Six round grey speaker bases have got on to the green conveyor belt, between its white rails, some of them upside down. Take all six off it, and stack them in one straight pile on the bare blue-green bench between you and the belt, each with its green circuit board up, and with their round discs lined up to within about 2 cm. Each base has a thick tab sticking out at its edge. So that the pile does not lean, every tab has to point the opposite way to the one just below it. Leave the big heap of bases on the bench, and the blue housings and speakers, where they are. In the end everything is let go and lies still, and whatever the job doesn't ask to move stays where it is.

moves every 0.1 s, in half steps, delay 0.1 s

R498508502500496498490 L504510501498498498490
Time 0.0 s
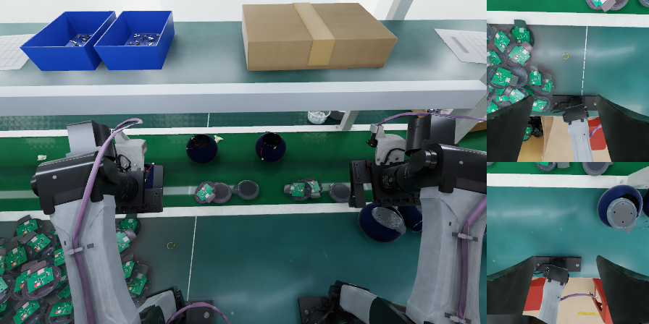C549 R576622326497588547600501505087 L439622321497588547600500505087

R495514503498492498490 L507518504497494495490
R487534506498480491494 L519542508493488486494
R480546510500468488500 L530560512489482482500
R476552509499462485500 L536572515486476477500
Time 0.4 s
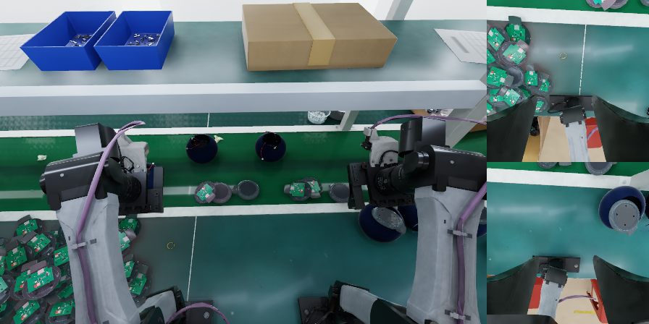C549 R575626327495589545599500510077 L441627322499590543600497508077

R478550508499462485500 L539572520487472475500
R482542509501466486500 L535562519488474477500
R483542513501468486500 L535560527488474477500
R482542517501466486500 L537562538487476475500
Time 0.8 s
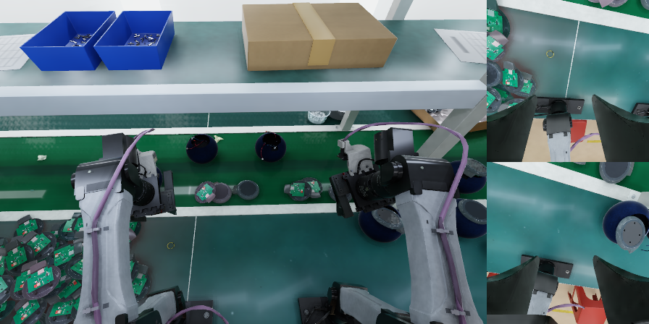C549 R571636329492590542595495530077 L445639326504593537597488520077

R482544519501466486500 L539566542485476475500
R481544523499466485500 L540564547485478475500
R482544529498466487500 L539560551487478475500
R481548533498466487500 L538558554487478475500
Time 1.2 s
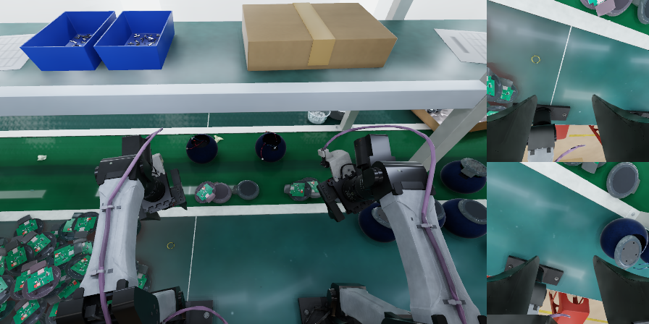C549 R567643333490591540588489546077 L449650334510595531593480531077

R480552539496466487500 L536556556486480477500
R479552543494466487500 L535552560488480477500
R481552547494466487500 L535550562488482477500
R480554551497464485500 L534548564488482479500
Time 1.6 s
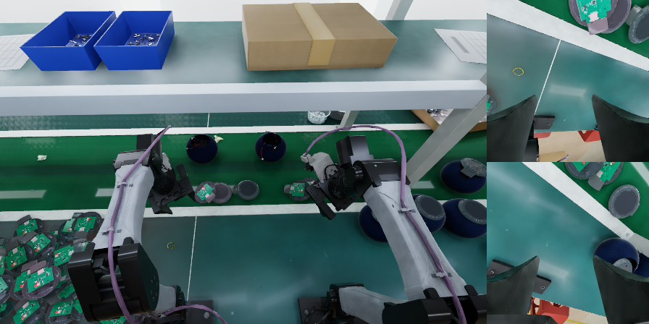C549 R564651340489592537578485561077 L453660344516595527587473542077

R479552555497464485500 L533544570490484480500
R479552557496464487500 L532534578494484480500
R480552561494464487500 L530524583496484481500
R479550565496464487500 L530522583497484483500
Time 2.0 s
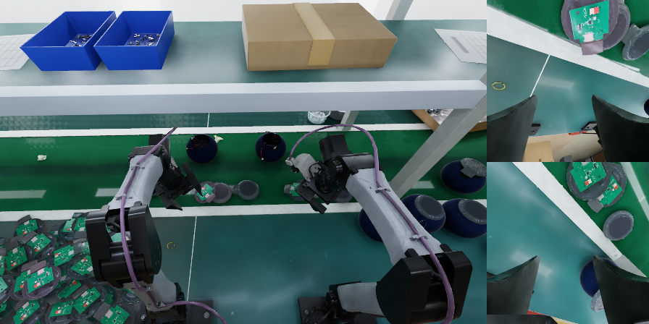C549 R561660350489594533565482574077 L457670354523595520581470551077

R478546571498464487500 L528524583497484483500
R482522558502474490500 L524514562499488485500
R481514564504474491500 L521510557498490487500
R479512577507472493500 L523508562500492488500
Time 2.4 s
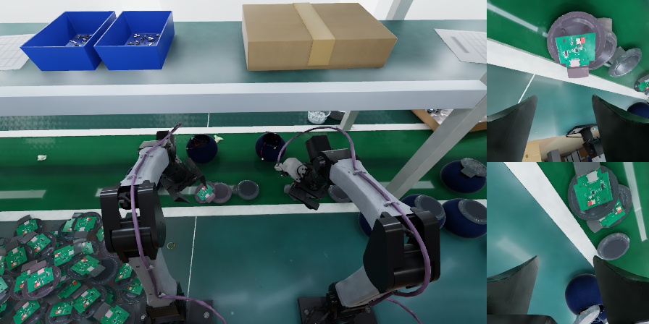C549 R559670357491596526551483584077 L459676364527595518575468558077

R476522589506470491500 L523514568500492488500
R481518568504474493500 L522512553498492489500
R480514561505476493500 L519506540500494490500
R482506560507478495500 L516496532502496492500
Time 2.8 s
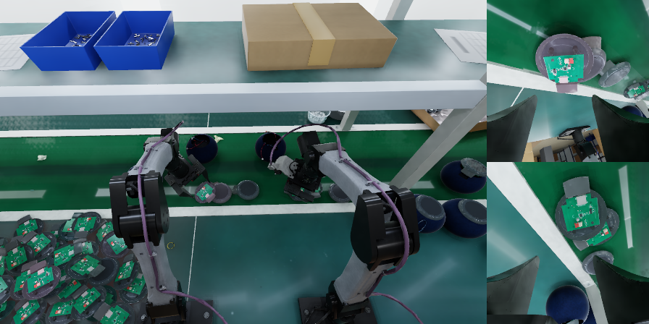C549 R557676367491597523540482590077 L461680371530594517571466562077

R482506562507480495500 L515494527504498493500
R483508554505482497500 L513496525503498495500
R482504548505486497500 L514498523
R484500542507488497500 L512496523
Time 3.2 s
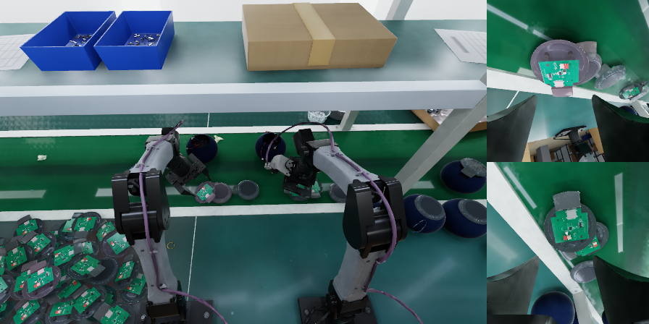C549 R556679374492597522531482593077 L461680374531593517569465563077

R485496534506490499500 L512494521
R486496530506492499500 L513494519
R486496532506492499500 L511494516
R485498534504492499500 L511494516
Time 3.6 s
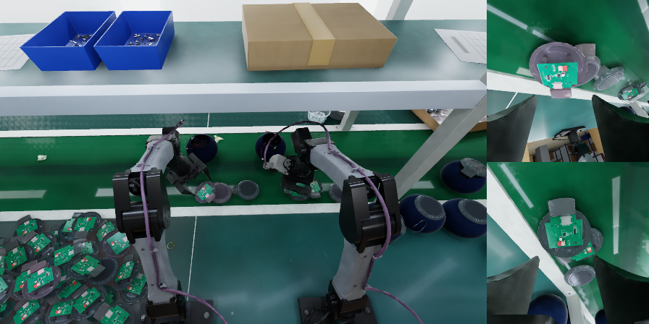C549 R555680376492597522527481594077 L462680375532593517569465563077

R485498534504492499500 L508494512
R488498530504492499500 L505496507
R489496522504494499500 L503498505
R488494518504496501500
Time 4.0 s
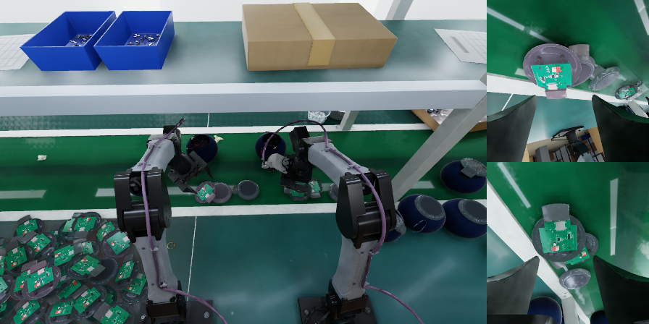C549 R554681379492597522525481595077 L463680376533593518569464563077

R489492516
R489492516
R489492516
R489492516
R490494510
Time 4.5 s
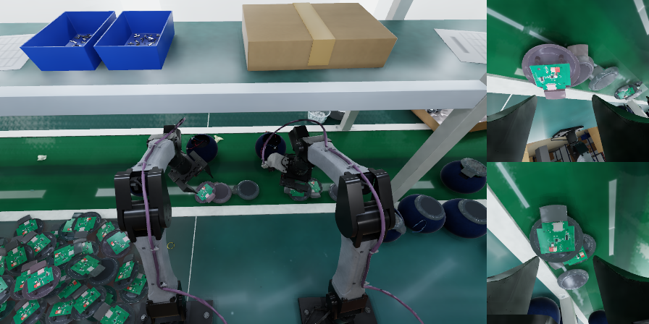C549 R554681380492597522524480595077 L463680376533593518569463563077

R495498505
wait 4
R497506495
R498512491496500499500
R495532485490498498500
R496550479484498497500
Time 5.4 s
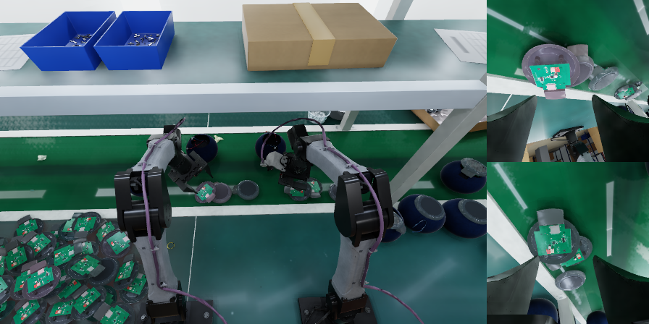C549 R553681381492597523523479595077 L463680376533593518569463563077

R498558479482500497500
R500558482482500497500
R501546484486500497500
R501536486490500498500
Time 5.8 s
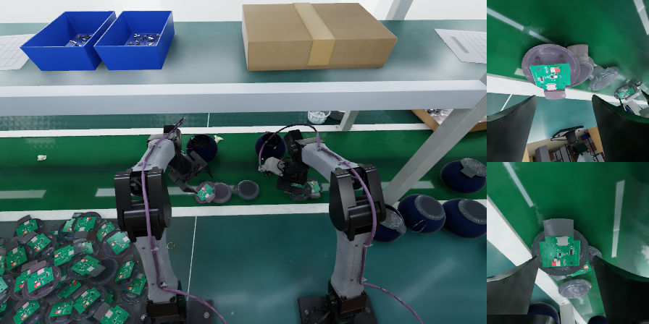C549 R552689380493599515522486597077 L463680376533593518569463563077

R502520490494502499500
R500512492
R500510492
R502506492
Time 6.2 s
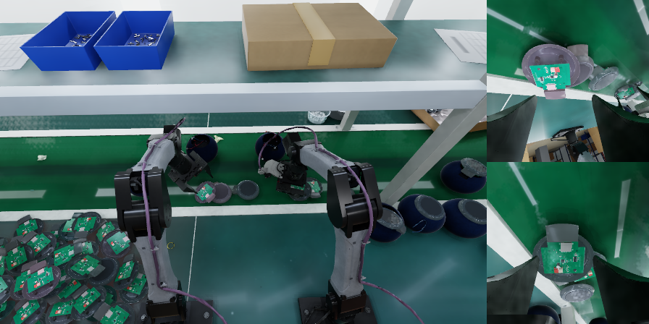C549 R552691379494599513522489597077 L463680376533593518569463563077

R502506492
R502506492
R502506492498502500466
R502506492498502500466
R502506492498500500481
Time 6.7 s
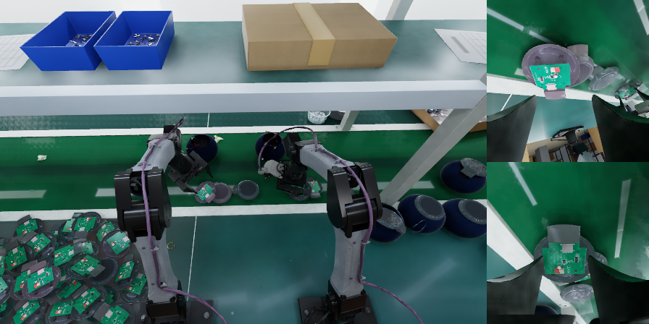C549 R552691379494599513522489597060 L463680376533593518569463563077

R502506492498500500486
R502506492498500500486
R502506492498500500486
R501486494502500500490
R501466494508500502490
R496432489518504503490
R491398484525506507490
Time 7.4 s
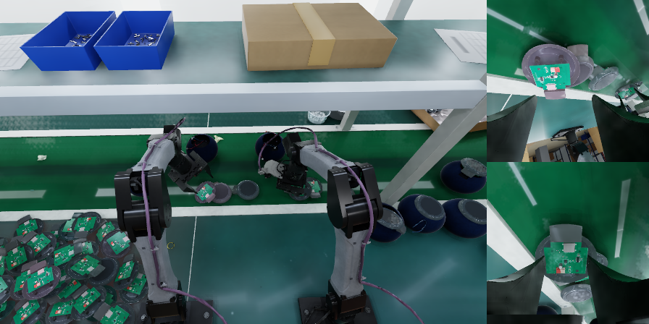C549 R552691378494599513522489597058 L463680376533593518569463563077

R472390476528514512490
R460400464526522513490
R465434462516522511490
R462462454508528512490
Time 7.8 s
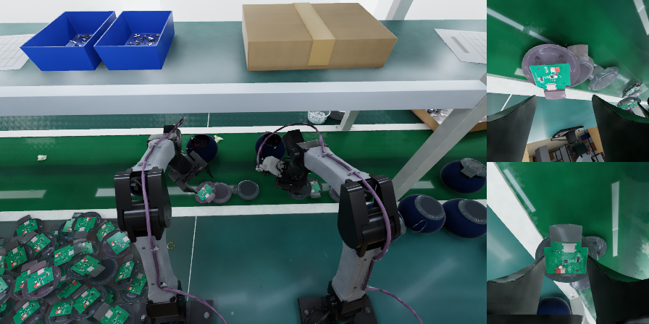C549 R547679373490597523528480594058 L463680376533593518569463563077

R461474448504532511490
R457476440504534513490
R453472440506538513490
R453472440505540515490
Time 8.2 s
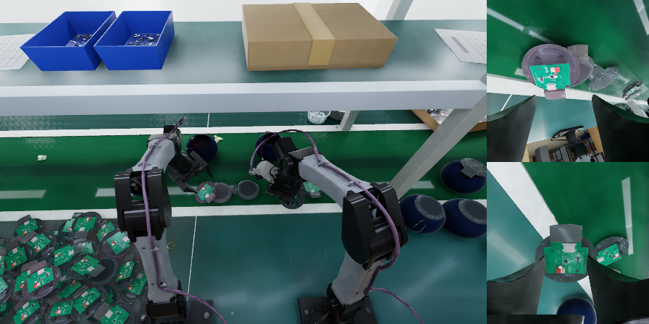C549 R540679363489597522540484590058 L463680376533593518569463563077

R452474442505540515490
R453474440505540515490
R453476440505542515490
R452476442505542515490
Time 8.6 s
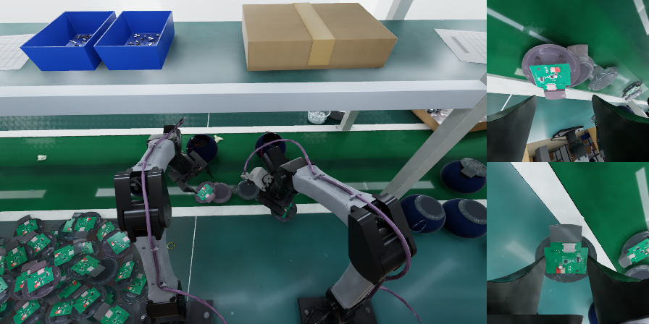C549 R531679351487597523555488583058 L463680376533593518569463563077

R452478442505542515490
R452478442503542517490
R456478446503542515490
R472478468506532513490
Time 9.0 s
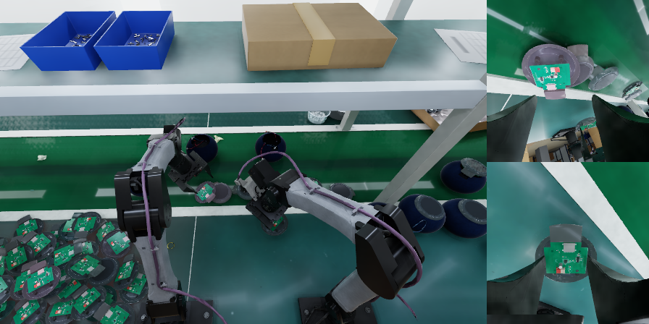C549 R522679340486596523569493572058 L463680376533593518569463563077

R476478475506530511490
R480478478506526509490
R476478477506524509490
R482480480506520509490
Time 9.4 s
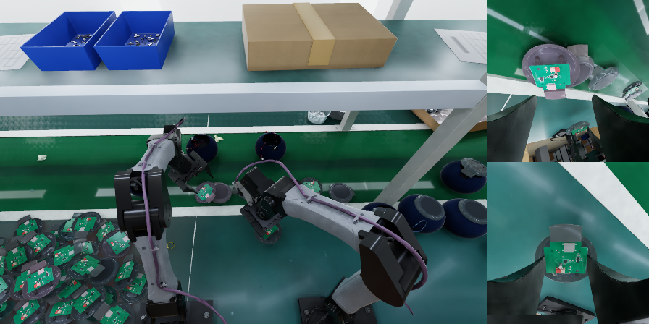C549 R517679334485596524577497563058 L463680376533593518569463563077

R486480487508518510490
R487478491509516508490
R492478498509512506490
R492478498509510506490
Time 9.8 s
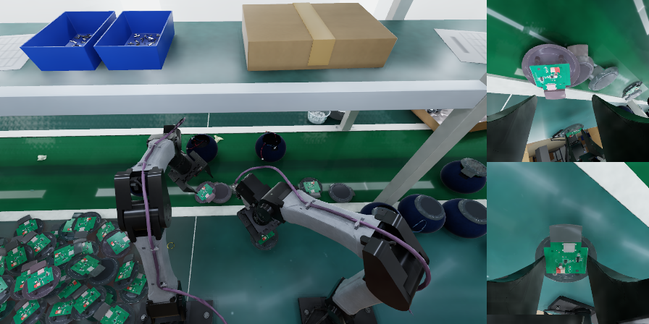C549 R515679330485596524582499558058 L463680376533593518569463563077

R494478499507510505490
R491478494507510507490
R491478496509510508490
R496478499509506506490
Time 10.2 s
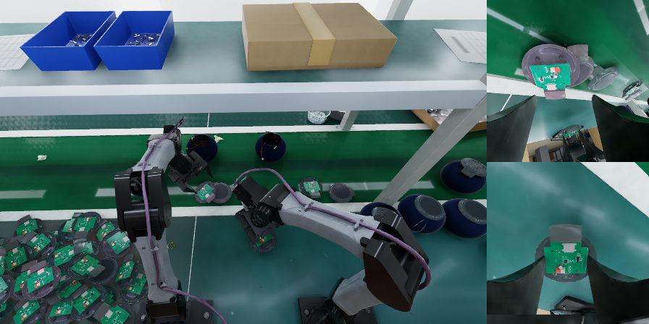C549 R513679328484596524584500554058 L463680376533593518569463563077

R499478504509504504490
R500478508509504504490
R500478508509502504490
R500478508509502504490
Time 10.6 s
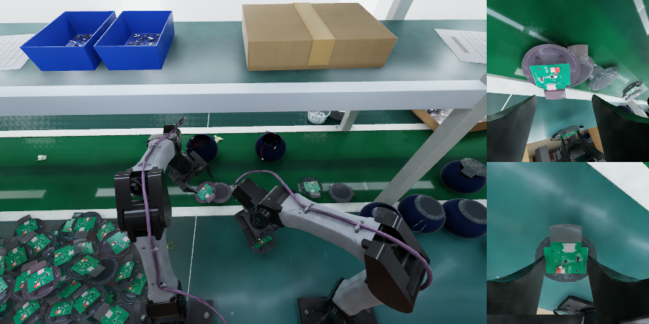C549 R513679327484596525585500553058 L463680376533593518569463563077

R500478508509502504490
R500482508507502504490
R501490506
R499496504
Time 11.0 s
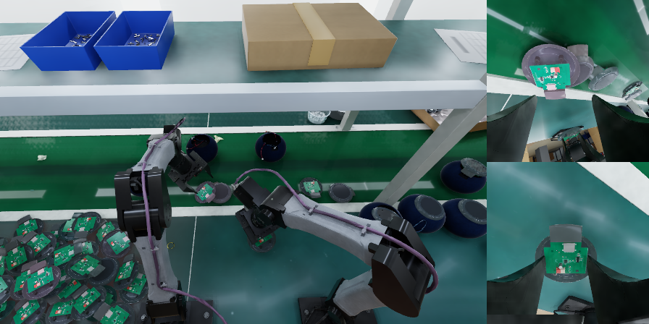C549 R513677328483595528585500552058 L463680376533593518569463563077

hold
hold
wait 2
R494504509 L500508498498498498500
R491512516504500503490 L501516496
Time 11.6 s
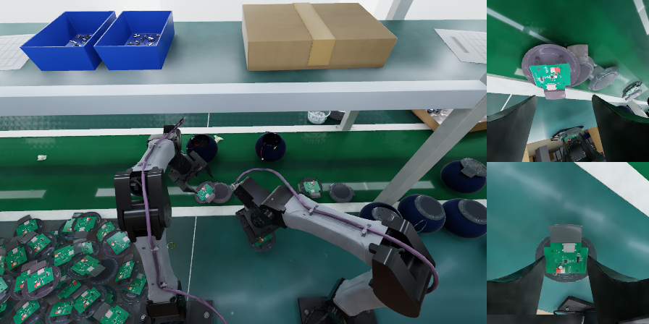C549 R513676328483594529585499552058 L463680377533593518569463563077

R481530535505498505490 L500536492495498495500
R477552546505496505490 L501556484489496494500
R493556527 L503554476485496493500
R503566515492496490490 L503552474481498492500
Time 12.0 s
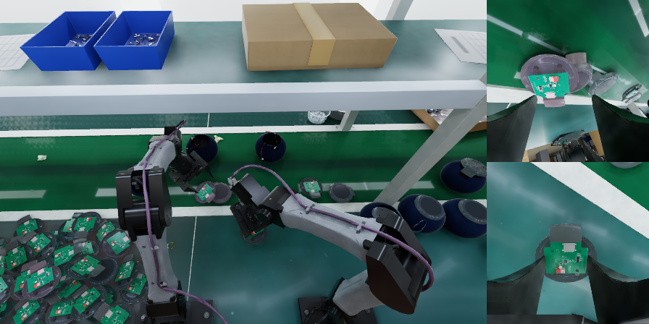C549 R507678335476590536585502552058 L463683378533592520569462562077

R499566516492496490490 L504546478483498493500
R499568514490496490490 L503542482485498493500
R508564502484496487490 L503534484487498493500
R511550498486496487490 L503520486491498494500
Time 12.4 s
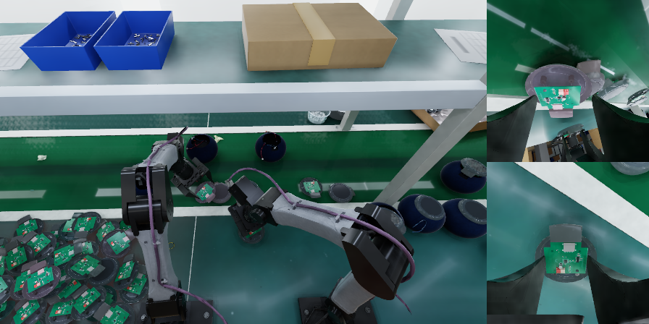C549 R505685338478591534585501553058 L463690377534593513568466565077

R507542497487496491490 L502510488495498495500
R504530499491498494490 L502506490497498495500
R504522501493498496490 L502504490497498495500
R502518500495498497490 L502504490495498495500
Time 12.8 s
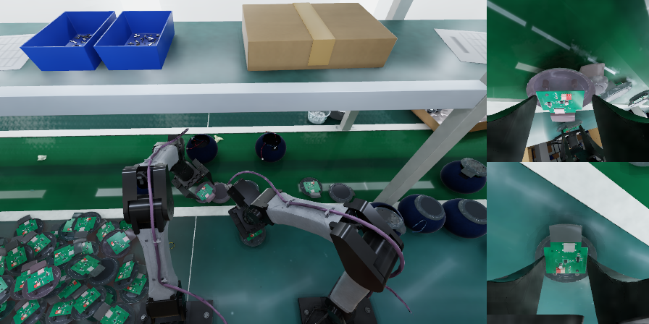C549 R506689337481593531585499553058 L463692376534593512568467565077

R502518500495498497490 L502504488495498495500
R502518500495498497490 L504504489495498495500
R502518500493498496490 L504506489
R502514500495498497490 L502506490
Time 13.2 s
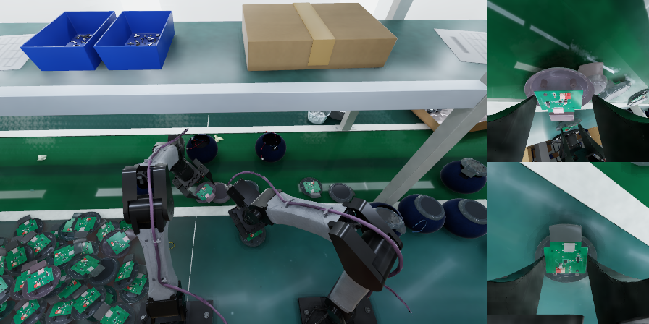C549 R507690337482593531585499553058 L464691376535593512568466565077

R500504502 L500506490
R496498501500498502524 L500506492496498499466
R496498501500498502524 L499506494498500500466
R496498501500498502517 L501504496498500500481
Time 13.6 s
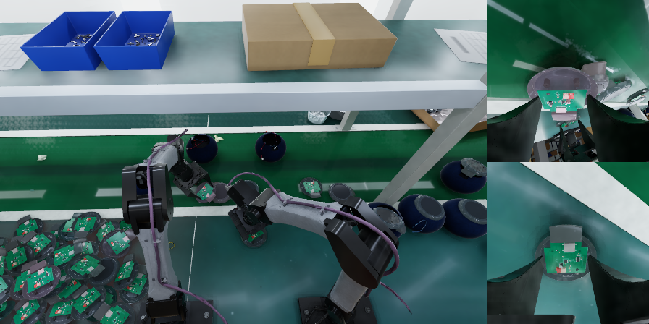C549 R507692337483594529584498554071 L464692376536593511567466566060

R498498502 L501502496500500500486
R498498502 L500502498500500500486
L501502496500500500486
R498474500505500507500 L501502496
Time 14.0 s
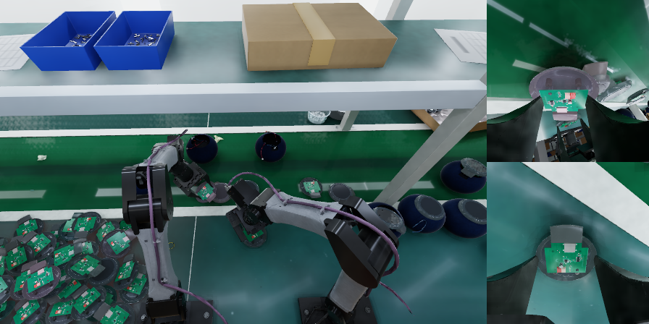C549 R507692337483594529584499554080 L464692376536593511566466566057

R501452496512500513500 L503502496
R513418496520504520500 L500480498506500501490
R527394495528510526500 L500460498512500502490
R551426502521520518482 L507432493517502505490
R566468507511528508482 L512404492523502507490
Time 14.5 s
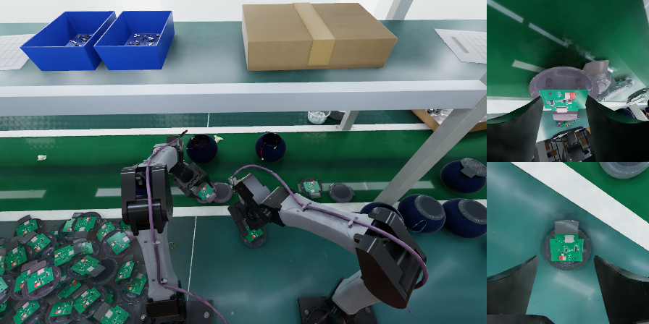C549 R507678338472588539585503553077 L464691374536592512566466567057

R568504507500530498490 L512392502529502508490
R571514510499534496500 L529402489526504513490
R577512513501538496500 L545426470517506520490
R579510514501540494500 L551444461510506520490
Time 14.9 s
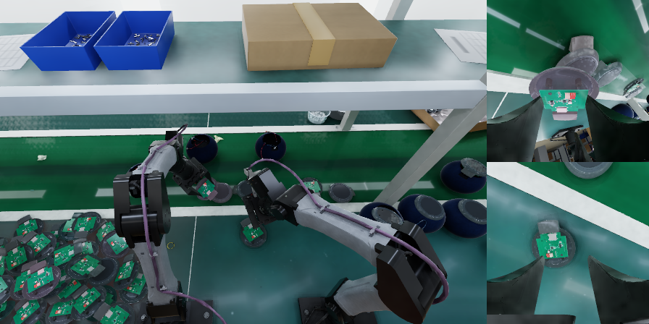C549 R516676342475586545591505541063 L467681371534592519568462562057

R577510513501540494500 L551454457506504522490
R575510513501538494500 L547462456506502524490
R578512509499540494500 L550466453503502525490
R563510502501530494500 L535468468506500520490
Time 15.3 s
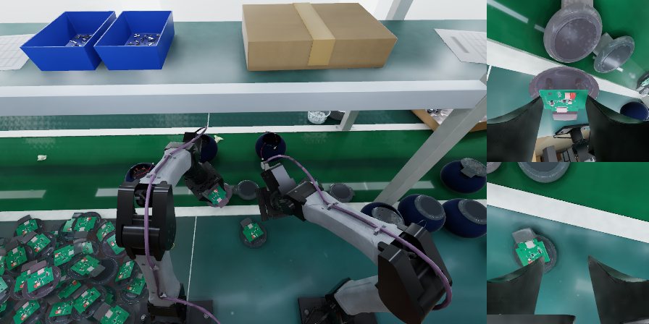C549 R525676347485586549597504523063 L478678362527595515575470559057

R561512502499530494500 L534468470506498520490
R565512503499532494500 L538470465506500522490
R574512508499538494500 L552468455506502524490
R561512502499530494500 L538468471509500518490
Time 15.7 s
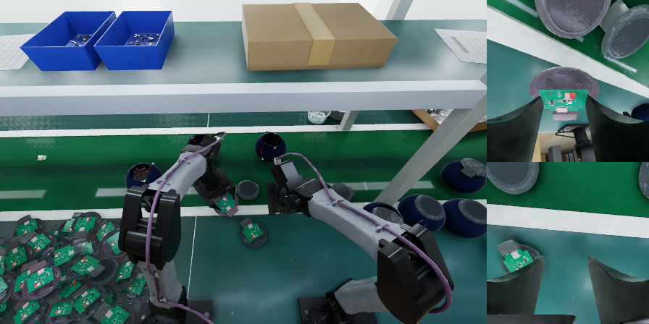C549 R533677351492586551600504509063 L486677354519598509579479558057

R561514502499532494500 L536468472509498518490
R563516502497532493500 L539470467507498518490
R572518506497538493500 L551468459506500520490
R559518501497530493500 L540466475509500514490
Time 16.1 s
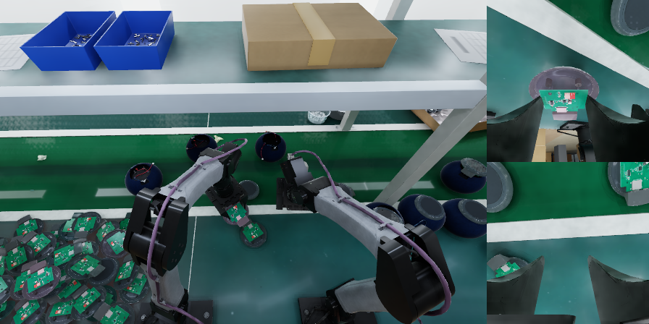C549 R541677354500585552600504494063 L495677345511599504582489556057

R560520504497532493500 L540464481511500514490
R567520509497536493500 L547462481513500515490
R571518514497540493500 L555462480513502515490
R577514521498544491500 L549466491514500511490
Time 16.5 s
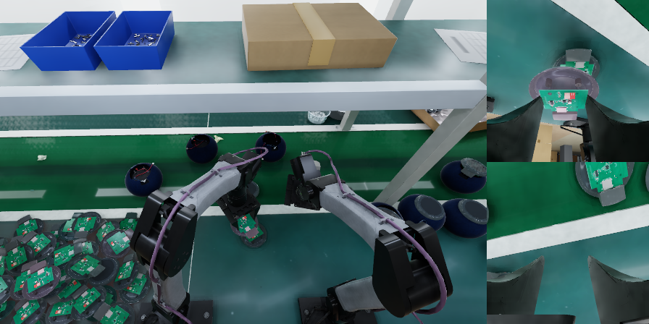C549 R550679357509586550598502479063 L502676335502600499585499553057

R582508530502548492500 L536472503513498509490
R568500526504540493500 L524478511513496507490
R571502524503540495500 L515478517513498505490
R574500527503544495500 L510476522514498503490
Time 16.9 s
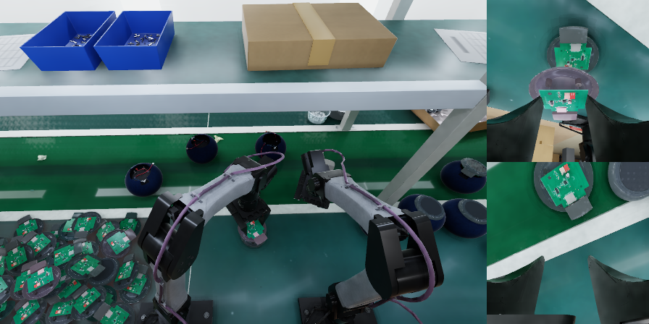C549 R561681361520586546591500459063 L507675331497600499585503553057

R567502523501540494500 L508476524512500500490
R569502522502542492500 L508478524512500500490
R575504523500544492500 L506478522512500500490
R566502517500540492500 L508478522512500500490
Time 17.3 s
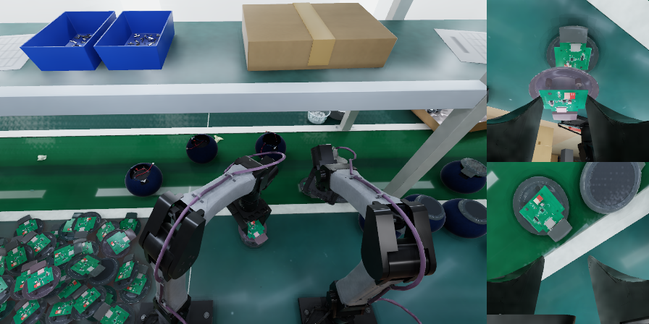C549 R571682366529586542582500443063 L508675331496600499584503554057

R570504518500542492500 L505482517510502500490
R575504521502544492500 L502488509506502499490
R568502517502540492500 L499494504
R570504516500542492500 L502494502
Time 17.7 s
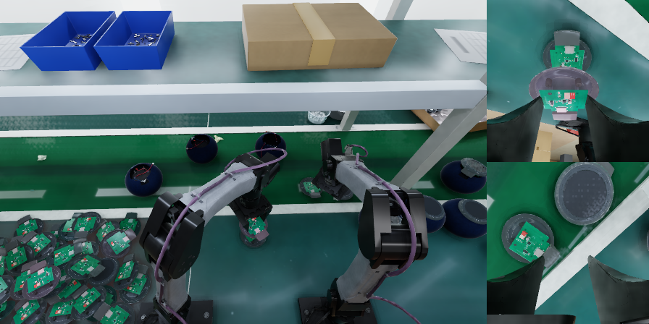C549 R581683371538586535569499428063 L508673334496600503584501554057

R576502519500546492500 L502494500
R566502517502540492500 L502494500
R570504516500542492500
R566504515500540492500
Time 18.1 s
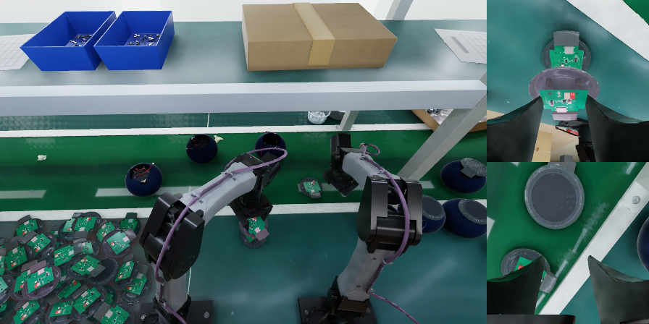C549 R591684376544586527554498416063 L508673334496600504584501554057

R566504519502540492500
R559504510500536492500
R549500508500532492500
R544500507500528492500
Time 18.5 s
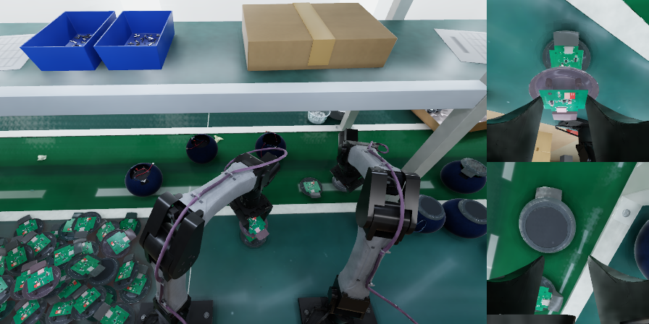C549 R600685380548585519539498408063 L508673334496600504584501554057

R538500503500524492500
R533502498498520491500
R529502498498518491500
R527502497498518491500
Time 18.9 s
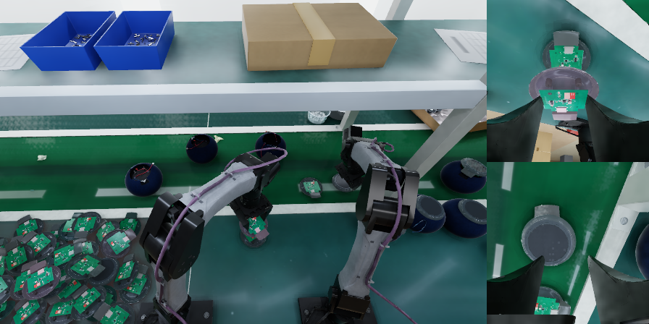C549 R605685382550585515530499405063 L508673334496600504585501553057

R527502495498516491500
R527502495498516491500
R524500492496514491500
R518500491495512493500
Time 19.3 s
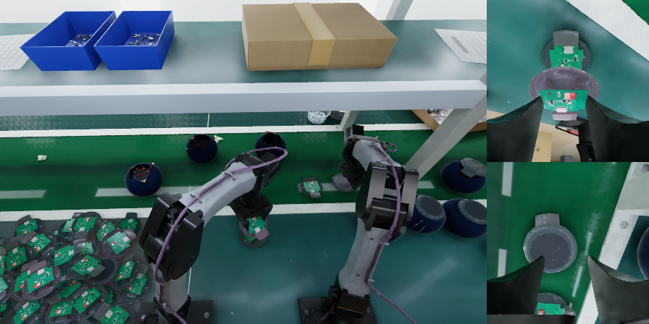C549 R607685383552585512525499403063 L508673334496600504585501553057

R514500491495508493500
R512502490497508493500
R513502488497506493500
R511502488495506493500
